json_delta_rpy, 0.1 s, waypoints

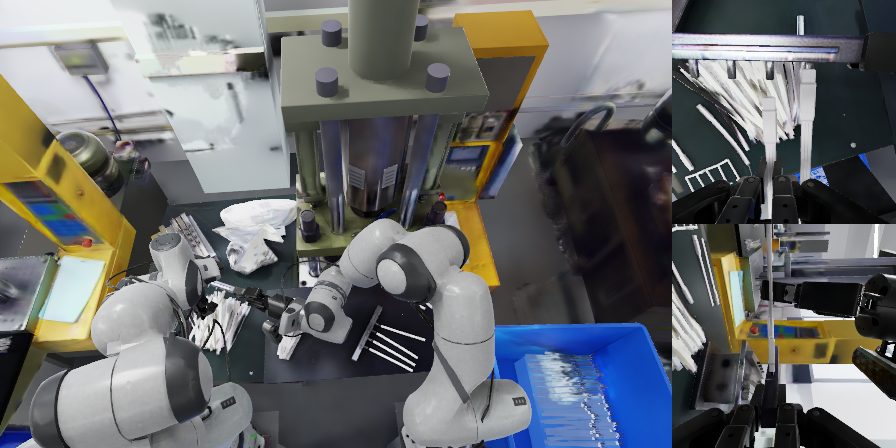R 396 260 192, 42 91 -2, 2 1 100, 16. L 334 365 189, -14 4 -99, -38 -92 1, 8. Camera -101 -28 1327, 53 -1 -85, -6 -100 -2

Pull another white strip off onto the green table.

{"right": {"position": {"x": 3.3, "y": -0.8, "z": -0.1}, "rotation": {"roll": -0.2, "pitch": -0.1, "yaw": -0.9}, "grip": 0.00}, "left": {"position": {"x": -9.6, "y": 45.8, "z": -12.4}, "rotation": {"roll": 0.9, "pitch": -0.8, "yaw": -1.1}, "grip": 0.00}}
